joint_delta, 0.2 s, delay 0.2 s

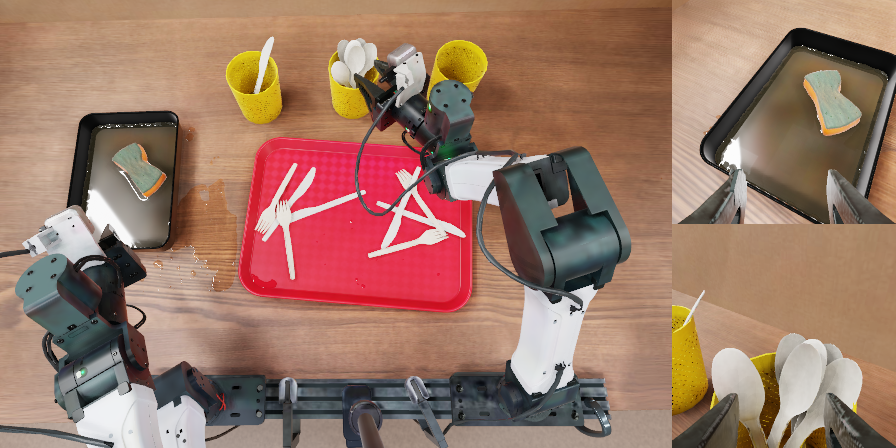R joints 17 125 62 56 -21 -1, 520 -33 135, 79 60 -11, 60 -80 -2, 42. L joints 30 34 22 -18 1 1, 232 377 162, 76 40 -52, 47 -88 0, 41. Camera 55 30 790, 29 0 -96, -2 -100 -1

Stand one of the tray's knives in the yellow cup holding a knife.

R465373462369389429499 L500500500500500500499
